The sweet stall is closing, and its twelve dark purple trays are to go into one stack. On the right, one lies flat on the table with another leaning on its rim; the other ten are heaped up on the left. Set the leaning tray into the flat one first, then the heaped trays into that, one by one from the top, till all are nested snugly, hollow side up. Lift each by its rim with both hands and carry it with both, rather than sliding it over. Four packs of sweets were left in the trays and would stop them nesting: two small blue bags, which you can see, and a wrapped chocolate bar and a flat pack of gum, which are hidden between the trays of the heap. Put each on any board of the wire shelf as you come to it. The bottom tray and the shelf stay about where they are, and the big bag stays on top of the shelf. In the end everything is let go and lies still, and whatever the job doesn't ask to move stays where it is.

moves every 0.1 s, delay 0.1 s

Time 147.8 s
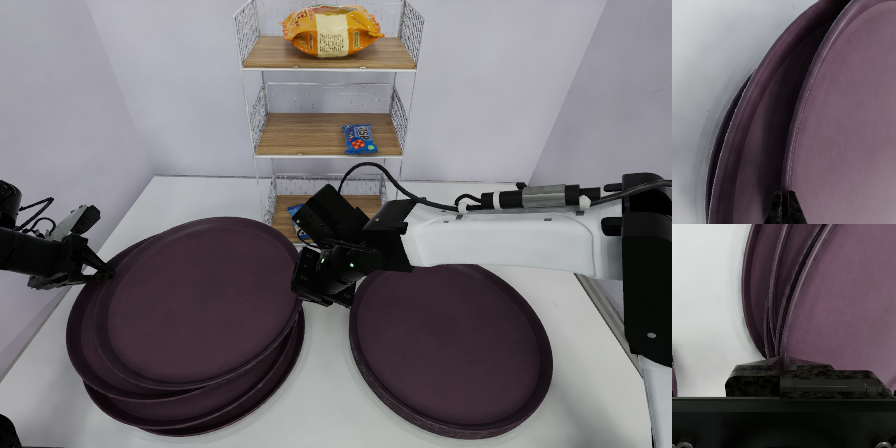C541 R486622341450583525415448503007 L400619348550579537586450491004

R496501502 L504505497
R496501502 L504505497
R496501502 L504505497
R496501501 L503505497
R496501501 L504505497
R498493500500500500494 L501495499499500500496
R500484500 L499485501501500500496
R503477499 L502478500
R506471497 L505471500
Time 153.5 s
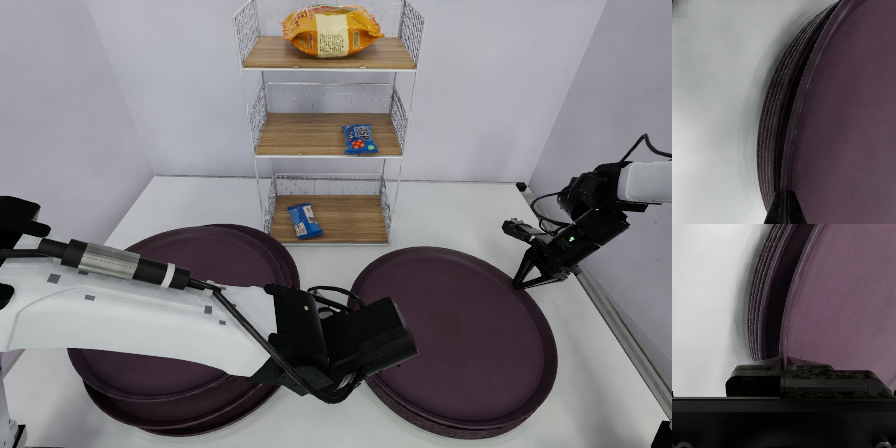C541 R588630354447584492422447468006 L511627315528582550578451537004

R502503500504496500494 L503506510504497500496
R502501499504496500494 L502505509504497500496
R501499498504496500494 L502502509504498500496
R501499497503496500494 L501501509504498500496
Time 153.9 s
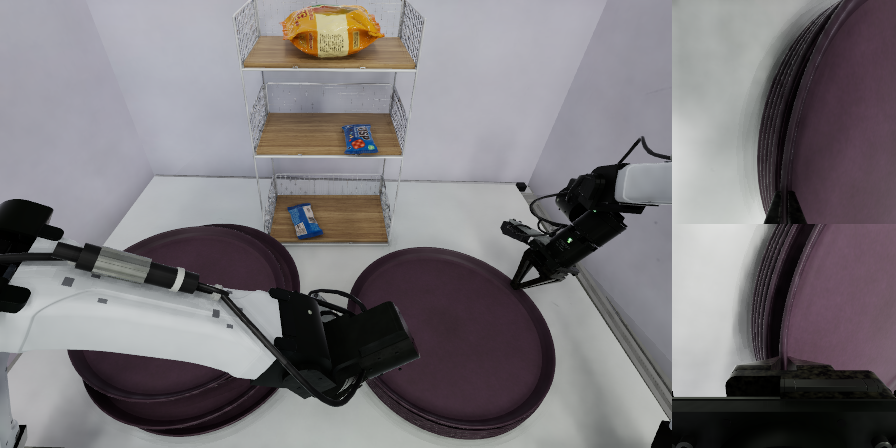C541 R588632354447584493422447467006 L511629316528582550578451538004

R501498497503496500494 L501501509504498500496
R501498497503496500494 L501501508504498500496
R501498497503496500494 L501500508504498500496
R501498496502496500494 L501499507503498500496
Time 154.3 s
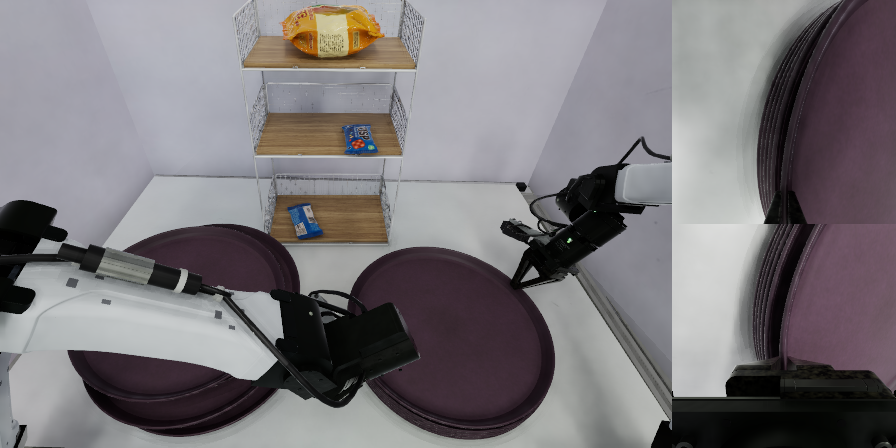C541 R588632355447584494422448466006 L511630316528582551578450538004

R500497495502496500494 L501498506503498500496
R500496496502497500494 L500496505
R500496496502497500494 L499496504
R500496497 L499495505
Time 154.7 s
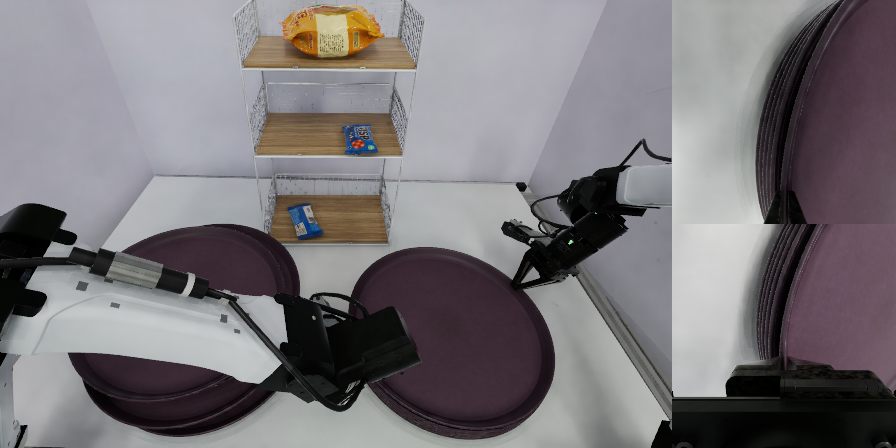C541 R588633355446584494422448465006 L512631316528581551578450537004

R500495498 L499495505
R500495498 L499495505
R500496498 L499495505
R500498497 L499496504
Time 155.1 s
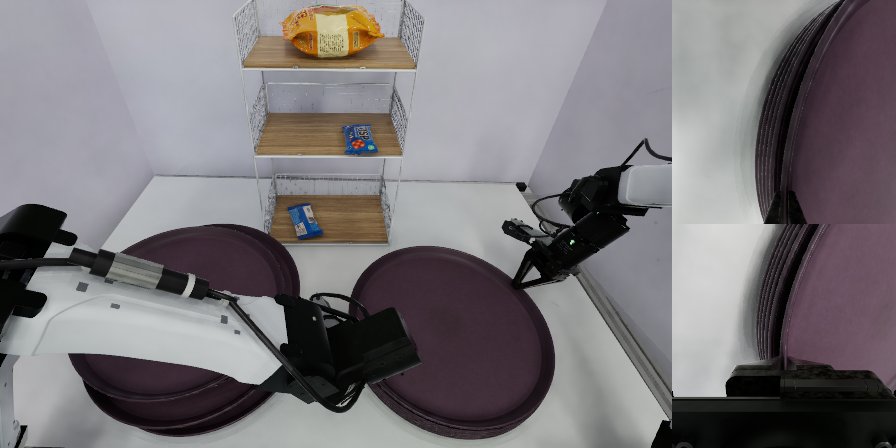C541 R589632355446584495423449463006 L512630316527581552578450537004

R500500497 L500496503
R500501496 L499497502
R500501496 L500497502
R500501496 L500498502
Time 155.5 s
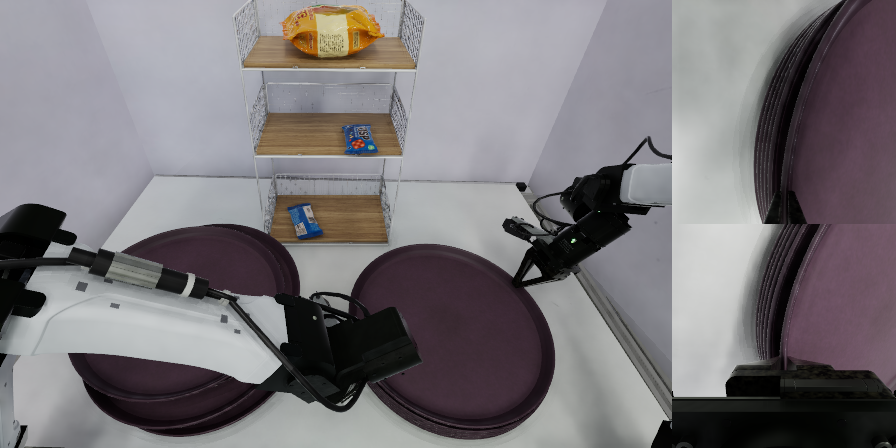C541 R589631355446584496423449462006 L512630317527580553578450537004

R500501496 L500498502
R500501497 L500498502
R500501497 L500498502
R500501497 L500499502
R500501497 L500499502
R500501497 L500499502
R501501497498500499514 L499499501500500499514
R502501498498500499510 L498499501500500499512
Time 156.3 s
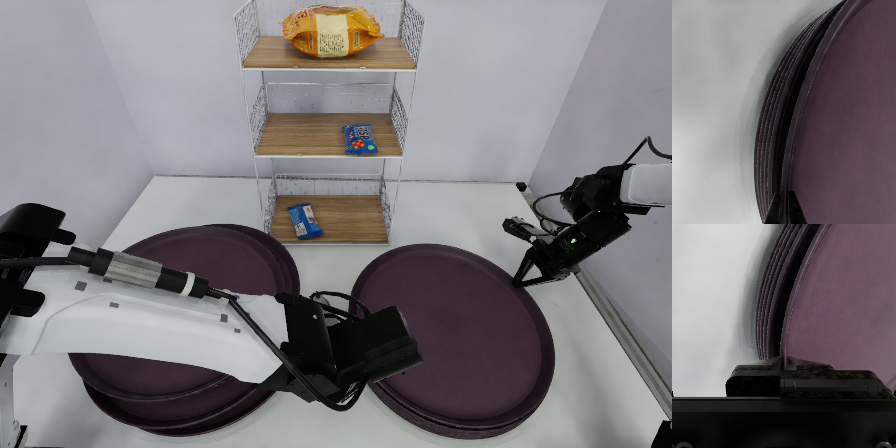C541 R589631355446584496423449461006 L511630317527580553578450537004

R503499500498501500523 L496498499500500499525
R502495507499505503513 L498498489497503499514
R502491512500507503514 L499496481495505499514
R504488516501508503505 L498494478494506499505
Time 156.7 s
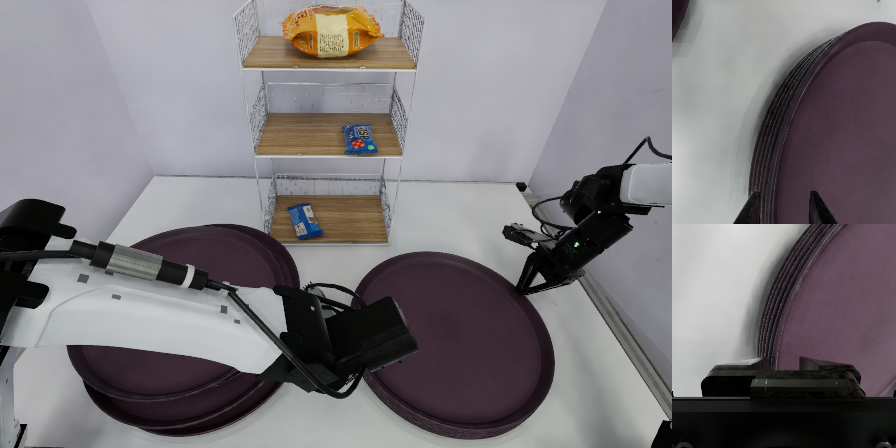C541 R590632351450586489424451457029 L510628322524577559576448538029

R502477519502509503500 L497488478494506499500
R500468521503509503500 L496484478493506500500
R485468520504510504500 L485484479487510500500
R471471518505511505500 L476484480481513499500
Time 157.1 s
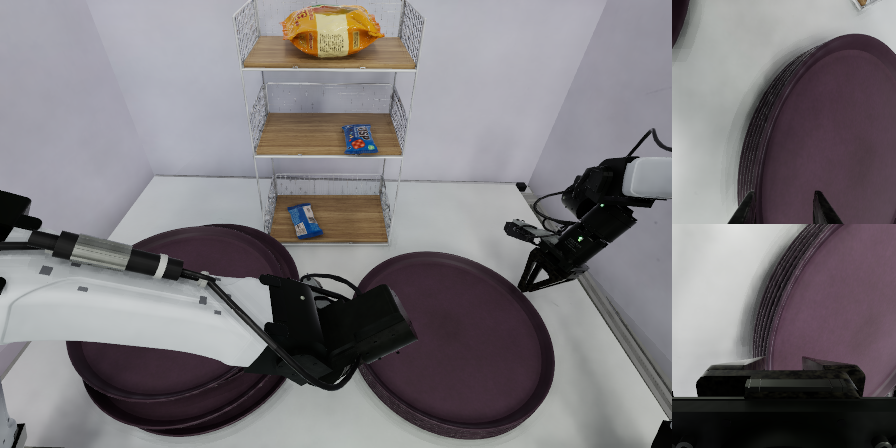C541 R590628351450586488425450457033 L509622322526576560574445538033

R471478517504511505500 L478491481481513499500
R460484517503512506500 L470501479479515500500
R456491518502514507500 L468513474478517502500
R450493519502515508500 L462521471476519503500
